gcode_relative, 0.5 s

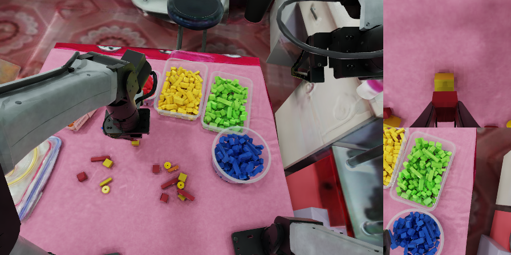R 280 -277 313, 48 -1 -88, -1 -100 0, 98. L 303 91 54, 0 1 -100, -9 -100 -1, 17. Camera 66 12 560, 43 -15 -89, -14 -99 9

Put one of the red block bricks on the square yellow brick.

T2 G91 G1 X-0.5 Y0.4 Z-14.4 A0.0 B0.0 C0.0 S11.5
